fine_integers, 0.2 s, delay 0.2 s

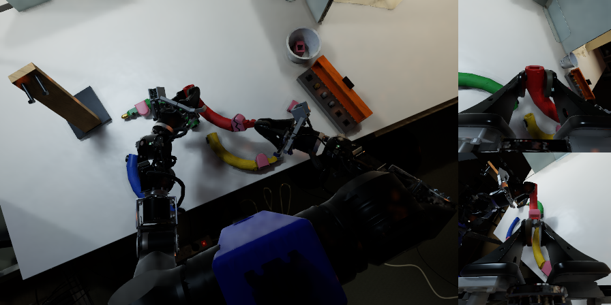R 238 -138 153, 73 64 -23, 41 -68 -60, 12. L 393 -10 128, 62 -64 -45, -37 -74 56, 30. Camera 93 12 919, 14 -6 -99, -41 -91 0
23771,-13763,15298,-19889,-549,-12030,1197,39277,-995,12817,21957,-1478,10057,2983

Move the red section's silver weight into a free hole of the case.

23264,-14850,16519,-20686,-1200,-11348,0,39239,-1179,12930,21870,-1504,10044,0
